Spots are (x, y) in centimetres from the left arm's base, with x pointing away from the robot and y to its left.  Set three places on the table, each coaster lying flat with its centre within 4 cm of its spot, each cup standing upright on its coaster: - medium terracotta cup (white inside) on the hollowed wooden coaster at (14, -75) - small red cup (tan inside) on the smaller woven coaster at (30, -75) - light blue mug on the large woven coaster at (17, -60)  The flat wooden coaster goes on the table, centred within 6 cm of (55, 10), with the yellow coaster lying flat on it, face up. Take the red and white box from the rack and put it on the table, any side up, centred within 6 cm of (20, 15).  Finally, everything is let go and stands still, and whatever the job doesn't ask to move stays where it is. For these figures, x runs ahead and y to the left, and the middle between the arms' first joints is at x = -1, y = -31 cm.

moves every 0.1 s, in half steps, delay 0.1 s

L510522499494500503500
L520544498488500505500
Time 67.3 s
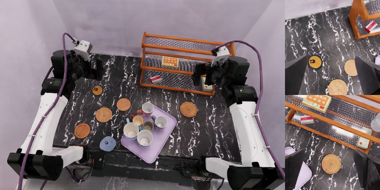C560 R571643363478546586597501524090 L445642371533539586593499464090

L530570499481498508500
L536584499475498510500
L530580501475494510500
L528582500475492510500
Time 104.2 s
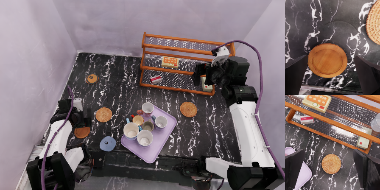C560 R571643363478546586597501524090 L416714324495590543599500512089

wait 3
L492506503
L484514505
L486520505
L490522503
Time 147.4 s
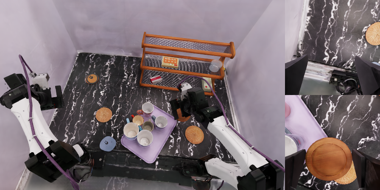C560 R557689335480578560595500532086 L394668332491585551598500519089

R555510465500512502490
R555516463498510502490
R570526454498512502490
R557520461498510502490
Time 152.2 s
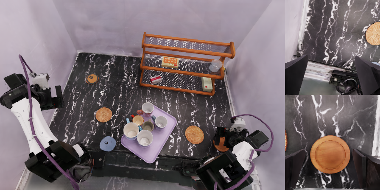C560 R615713306505578563600502490089 L394668332491585551598500519089

hold
hold
hold
R481490510500502498500
R461480517500506500500
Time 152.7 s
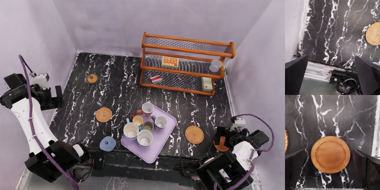C560 R615712306504577563600502491089 L394668332491585551598500519089

R438472523496510500500
R425478518492518505500
R430492508487524509500
R434500504483530512460
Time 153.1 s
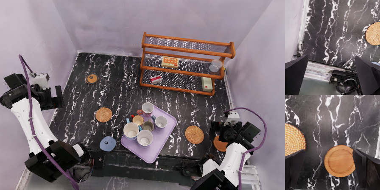C560 R605705313504574567600498497089 L394668332491585551598500519089

R438502503481534510460
R437494509482534506460
R464490507488534501479
R473482514494538499483
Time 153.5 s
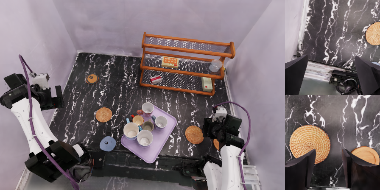C560 R590704315500579561600502497043 L394668332491585551598500519089

R471480519496540496493
R452478528494536497500
R466480525498530496500
R474486526496536496500
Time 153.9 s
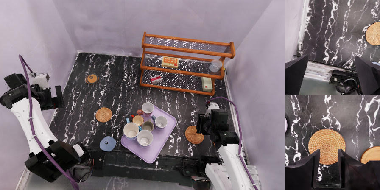C560 R580700318502580560600503493030 L394668332491585551598500519089

R472486525497538494500
R453476534499534494500
R465478531503530494500
R471482533501534494500
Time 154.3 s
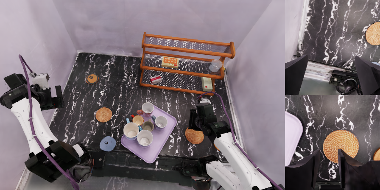C560 R570698321505584555599503487030 L394668332491585551598500519089

R469486531501536494500
R447482537499532494500
R463486531501528494500
R465486531503530494500
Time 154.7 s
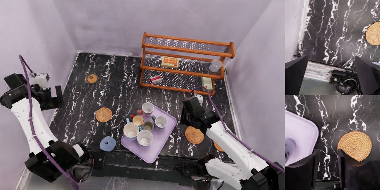C560 R560696326508585552598503480030 L394668332491585551598500519089

R465488531503530492500
R447484537501528492500
R463490531501524492500
R467490531501526492500
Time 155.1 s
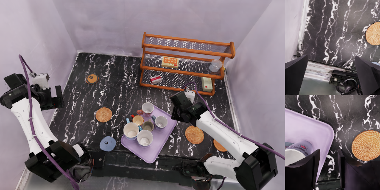C560 R549694330510587549596503474030 L394668332491585551598500519089

R464492529501526490500
R447488537501526490500
R462494529503522490500
R466496527503522490500
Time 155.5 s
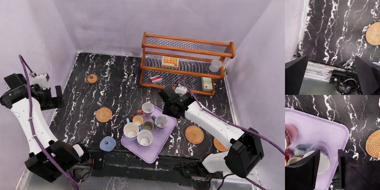C560 R537692335512588546594504468030 L394668332491585551598500519089

R466494527503522488500
R447492537501522488500
R462498529503520488500
R466502527501520488500
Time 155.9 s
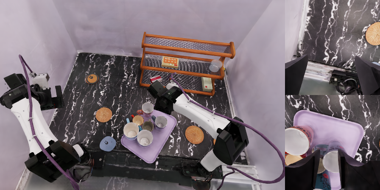C560 R528690339513589544593504463030 L394668332491585551598500519089

R468500525501522486500
R449494537501522488500
R464500527503518488500
R476508520501518486500
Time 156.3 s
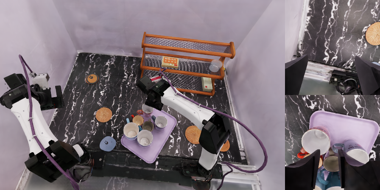C560 R517689344514590542591505458030 L394668332491585551598500519089

R487508515499518484500
R480504522501518486500
R480510520501516486500
R493514511499514484500
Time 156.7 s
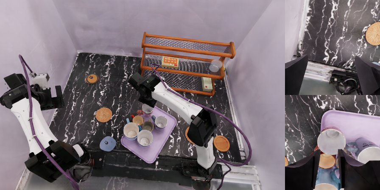C560 R510688347516591539588505453030 L394668332491585551598500519089

R501514506501510484500
R507516507503508486500
R506518505503506486500
R503518508503506488500
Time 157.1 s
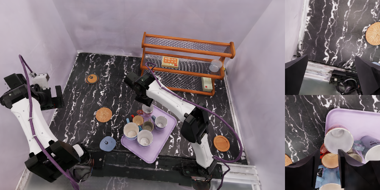C560 R506689348518591537587503451030 L394668332491585551598500519089

R499518512505506488500
R501520510505506488500
R505518508505506488500
R511514507505506488500
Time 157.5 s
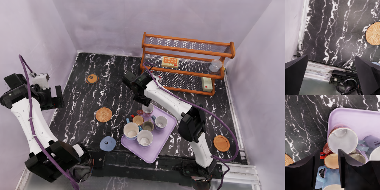C560 R504690349518591537587503451030 L394668332491585551598500519089

R513510507505506488500
R515510507505506488500
R515510507505504488500
R517512507505504488500
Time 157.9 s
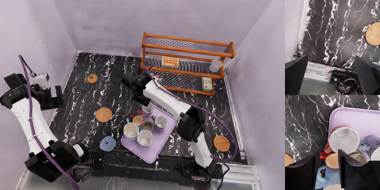C560 R504691349518591537587503450030 L394668332491585551598500519089

R517510507505504488500
R515506507505504490500
R510504505503502492500
R506500503
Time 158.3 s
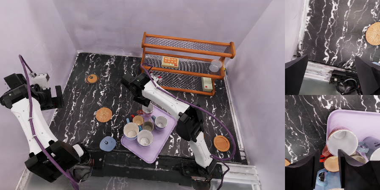C560 R505692349523590538586500449030 L394668332491585551598500519089

hold
hold
R498496500
hold
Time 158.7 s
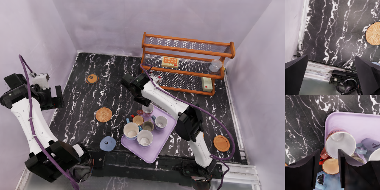C560 R506692350525589538586498449030 L394668332491585551598500519089

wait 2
R492516499
R486536499
R488560497
R492584497
R496572498
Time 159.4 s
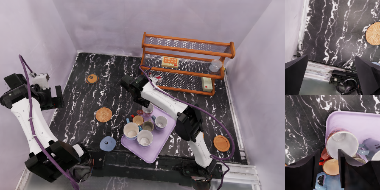C560 R505696349525589538586498449030 L394668332491585551598500519089

R494546505
R491526509503502506500
R494520505
R498518500
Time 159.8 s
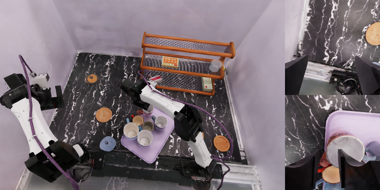C560 R505701349524589538586498449030 L394668332491585551598500519089

R502518498
R504516496
R504516496498502500470
R504516496498502500470
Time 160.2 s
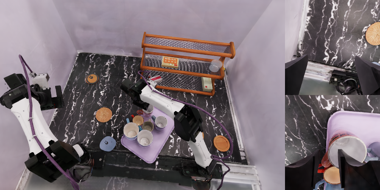C560 R504702349524589539586499449026 L394668332491585551598500519089

R502512498498502500480
R502510498
R504510498498500500495
R504508498498500500495
R502494504
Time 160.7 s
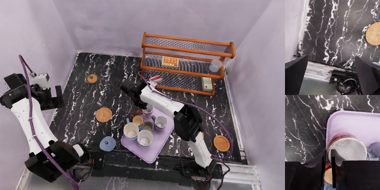C560 R504703349524589539586499449006 L394668332491585551598500519089

R503480512
R504450524
R501420536
R503422530
